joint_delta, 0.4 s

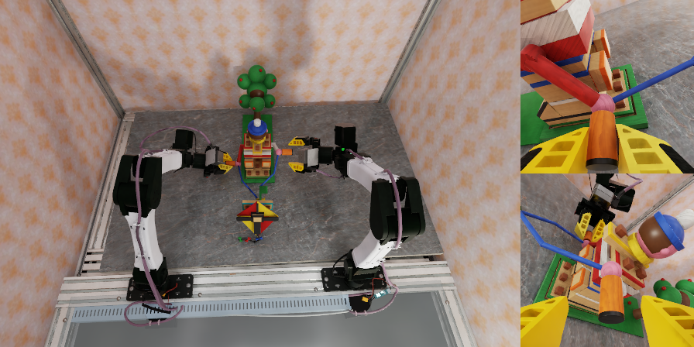R joints 3 94 55 1 -65 -83, 370 -131 175, 27 92 -26, 71 -1 70, 60. L joints -6 121 72 -10 67 73, 406 87 76, 5 -94 -33, -96 4 -26, 20. Camera -175 4 956, 52 -3 -85, -5 -100 0

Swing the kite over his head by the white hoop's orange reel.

R517515498558518545499 L500500500500500500494
